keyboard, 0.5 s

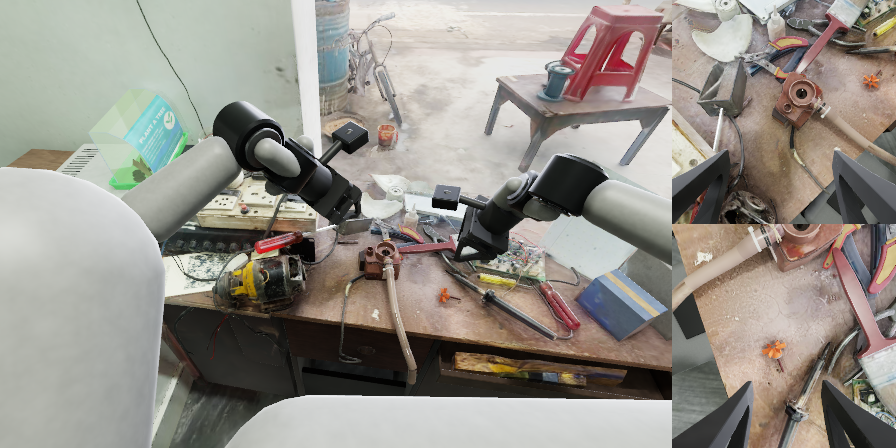R 242 477 413, -27 95 16, 38 -4 92, 44. L 15 388 443, 48 78 40, 64 0 -77, 65. Base. Camera 639, 0 71 71, 100 -1 0

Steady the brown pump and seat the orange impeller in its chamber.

R> a1 f33 s5 k2 q6 l7 L> d46 f32 w20 e9 x1
